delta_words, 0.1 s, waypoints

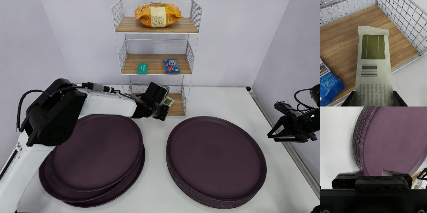R 390 433 342, -51 85 16, -86 -52 -1, 33. L 14 522 567, 32 65 69, 89 5 -46, 44. Camera 589, 1 66 75, 100 -1 0

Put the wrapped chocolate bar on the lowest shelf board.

R left 1 tipleft 1 open 1 L right 18 away 25 tipaway 2 ccw 8 tipright 4 close 11
